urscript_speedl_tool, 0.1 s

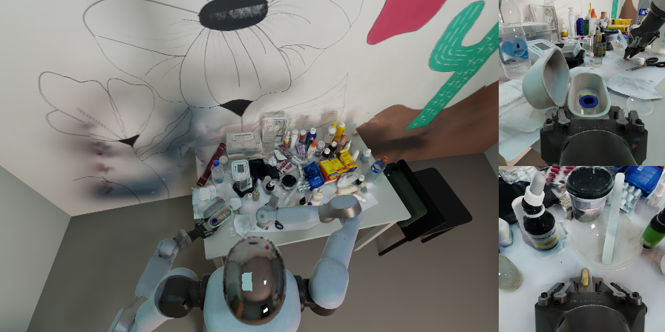R 165 1394 596, 26 83 50, 89 0 -46, 22. L -161 1386 507, 69 37 62, 67 0 -74, 61. Camera 1410, 1 85 53, 100 -1 0

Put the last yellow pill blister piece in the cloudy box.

speedl(in_tool([-0.008, 0.000, 0.013, 0.00, 0.00, 0.00]), a=5) # right
rq_move(248) # right
speedl(in_tool([0.000, 0.000, 0.000, 0.00, 0.00, 0.00]), a=5) # left
rq_move(142) # left
